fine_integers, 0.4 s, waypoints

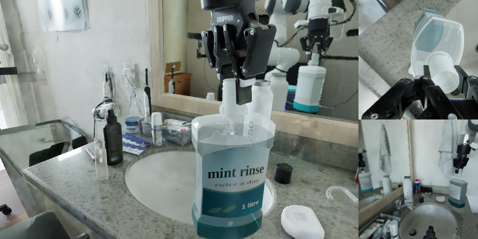R 375 -172 289, 13 -6 -99, 40 92 0, 38. Camera 85 -356 363, 65 68 -33, 72 -69 0
37479,-17228,28941,6107,29346,-428,3757

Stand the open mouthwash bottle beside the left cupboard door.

30138,-3364,29326,1314,29986,-120,0
